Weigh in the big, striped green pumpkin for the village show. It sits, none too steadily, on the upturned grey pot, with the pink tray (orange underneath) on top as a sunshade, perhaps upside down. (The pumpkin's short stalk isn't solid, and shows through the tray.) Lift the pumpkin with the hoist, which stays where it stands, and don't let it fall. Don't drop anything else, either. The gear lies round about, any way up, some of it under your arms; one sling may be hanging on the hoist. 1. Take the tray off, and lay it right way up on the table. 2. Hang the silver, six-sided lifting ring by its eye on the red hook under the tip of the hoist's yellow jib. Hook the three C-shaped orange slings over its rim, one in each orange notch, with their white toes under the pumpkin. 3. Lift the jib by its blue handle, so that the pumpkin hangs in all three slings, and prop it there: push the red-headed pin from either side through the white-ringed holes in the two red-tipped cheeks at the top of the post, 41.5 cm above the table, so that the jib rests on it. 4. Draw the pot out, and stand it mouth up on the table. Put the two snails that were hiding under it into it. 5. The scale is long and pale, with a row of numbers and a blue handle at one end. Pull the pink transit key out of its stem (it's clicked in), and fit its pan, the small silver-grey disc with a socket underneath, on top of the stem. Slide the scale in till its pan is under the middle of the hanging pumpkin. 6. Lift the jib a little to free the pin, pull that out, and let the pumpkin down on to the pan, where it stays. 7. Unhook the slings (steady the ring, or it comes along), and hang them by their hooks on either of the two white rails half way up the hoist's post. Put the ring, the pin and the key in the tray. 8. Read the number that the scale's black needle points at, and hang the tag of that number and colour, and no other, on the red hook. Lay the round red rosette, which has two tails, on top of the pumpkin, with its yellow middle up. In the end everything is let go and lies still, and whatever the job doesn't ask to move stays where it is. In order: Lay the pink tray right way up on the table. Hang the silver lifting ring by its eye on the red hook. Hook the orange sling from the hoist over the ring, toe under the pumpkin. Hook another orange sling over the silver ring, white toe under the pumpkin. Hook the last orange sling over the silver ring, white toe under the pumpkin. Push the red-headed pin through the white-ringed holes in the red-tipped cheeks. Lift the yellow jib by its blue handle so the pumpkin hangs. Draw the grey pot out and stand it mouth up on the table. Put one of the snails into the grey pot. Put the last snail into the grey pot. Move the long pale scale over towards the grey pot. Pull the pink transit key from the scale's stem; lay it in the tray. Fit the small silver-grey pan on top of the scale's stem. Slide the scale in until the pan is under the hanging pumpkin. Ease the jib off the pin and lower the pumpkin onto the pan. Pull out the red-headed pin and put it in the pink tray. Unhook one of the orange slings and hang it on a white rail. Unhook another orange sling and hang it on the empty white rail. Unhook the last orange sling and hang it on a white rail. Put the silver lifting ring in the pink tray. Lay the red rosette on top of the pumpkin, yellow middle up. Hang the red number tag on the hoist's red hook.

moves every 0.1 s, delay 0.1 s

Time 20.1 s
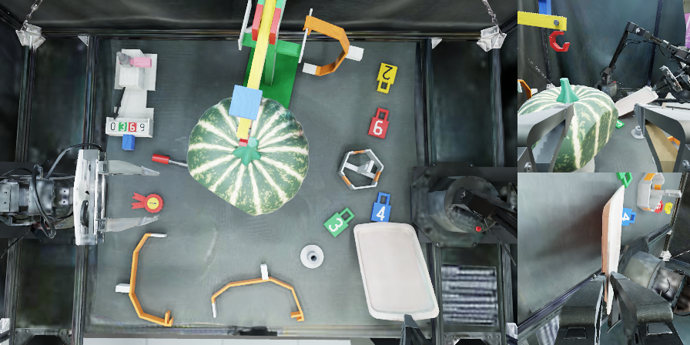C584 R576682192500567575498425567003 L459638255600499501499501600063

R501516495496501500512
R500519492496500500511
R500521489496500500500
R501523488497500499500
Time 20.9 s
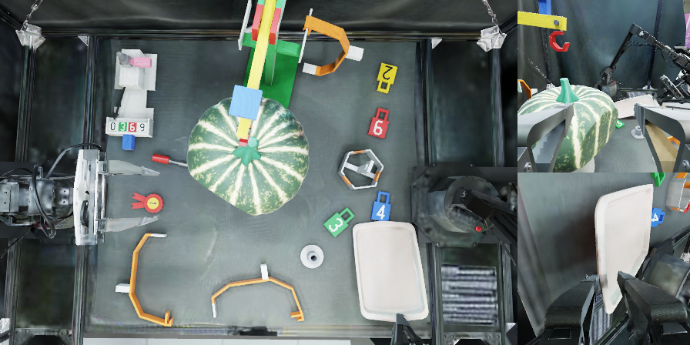C584 R576695187501572569499431572019 L459638255600499501499501600063

R502522494
R502521495498499499500
R502521497498499499500
R502521497
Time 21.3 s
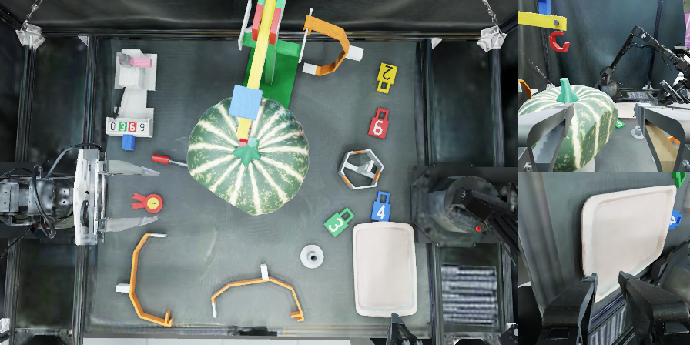C584 R576701185501574567499433574021 L459638255600499501499501600063

R502521497498500499500
R502514498
R502508499
R502503494
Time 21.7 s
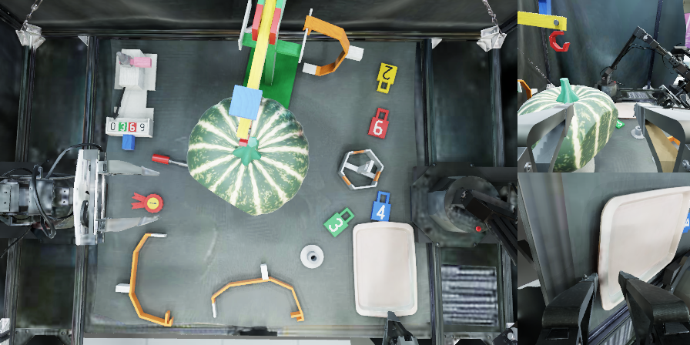C584 R576707185501576565499435576021 L459638255600499501499501600063

R501501489499500500500
R501496485
R501492483
R500481488494500500500
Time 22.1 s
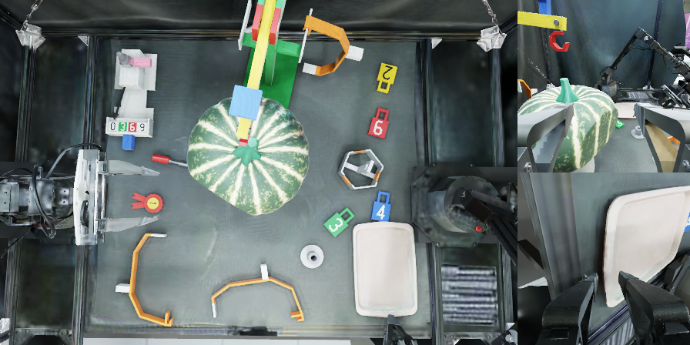C584 R576707182501576565499435576021 L459638255600499501499501600063

R499471493489501500500
R499464495485500500500
R498464498483500500500
R498478500488500500500
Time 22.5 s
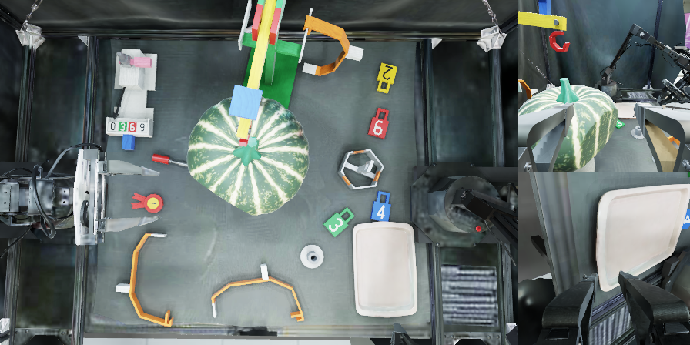C584 R577698180500582557499443582021 L459638255600499501499501600063

R498489499493500500500
R499497499
R500498499
R499497499
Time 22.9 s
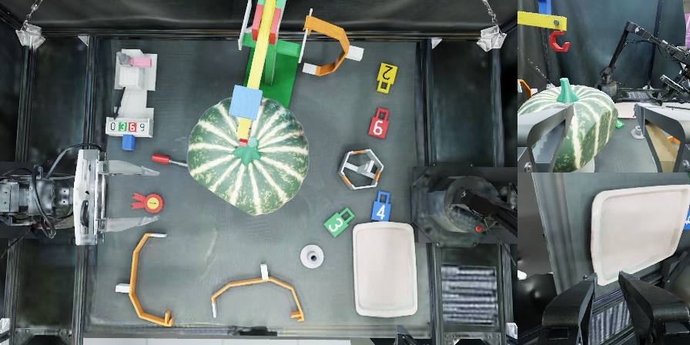C584 R576695180500586551499449586021 L459638255600499501499501600063

R499497498
R499497498
R499497498
R499497499
R499497498
R499497498
R499497498
R499497498
R493495514493494495505
R487493530488489490505
R483492548482484487505
R483493559479482485500
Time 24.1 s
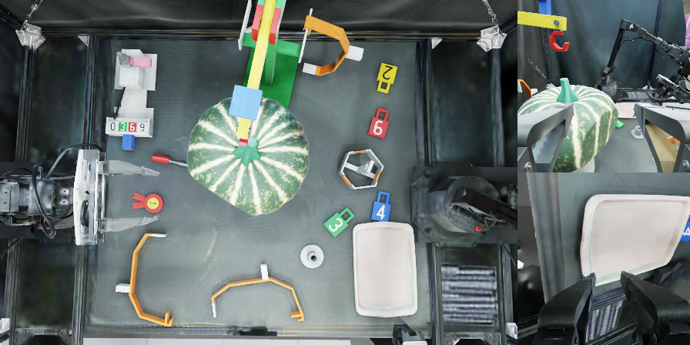C584 R575693185502589545489455589025 L459638255600499501499501600063

R488493560478482487500
R492494557477483490500
R494494551477485493500
R495493547478486494500
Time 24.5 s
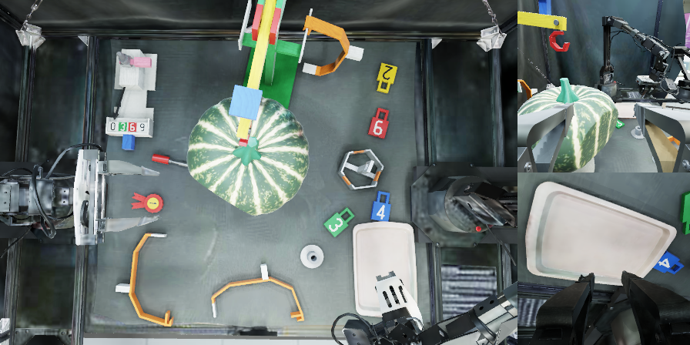C584 R570689208511598518458488590027 L459638255600499501499501600063

R495492542479487497500
R494491538479489498500
R493489536479490501506
R491488536479491502506
